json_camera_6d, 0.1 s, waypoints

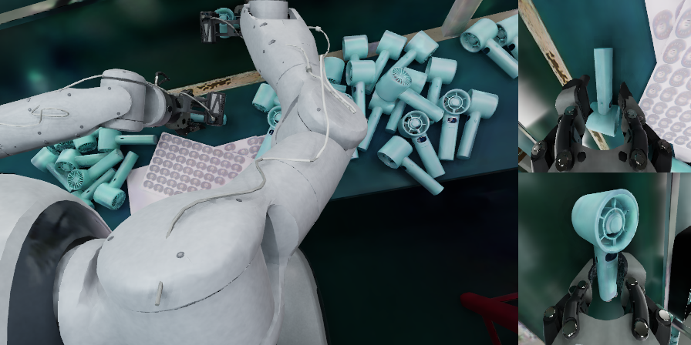R -36 -388 889, -22 -38 90, -1 -92 -39, 30. L -141 -136 842, 43 -4 90, -12 99 10, 37. Camera 800, -18 -22 -96
{"right": {"position": [-0.036, -0.388, 0.889], "rotation": [-0.975, 0.094, -0.204, -0.008, -0.921, -0.388], "gripper": 0.030}, "left": {"position": [-0.141, -0.136, 0.842], "rotation": [0.894, 0.147, -0.423, -0.115, 0.988, 0.101], "gripper": 0.037}}

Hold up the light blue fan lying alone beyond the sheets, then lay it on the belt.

{"right": {"position": [-0.036, -0.389, 0.889], "rotation": [-0.974, 0.095, -0.206, -0.007, -0.920, -0.393], "gripper": 0.010}, "left": {"position": [-0.140, -0.137, 0.854], "rotation": [0.894, 0.142, -0.425, -0.107, 0.989, 0.106], "gripper": 0.038}}
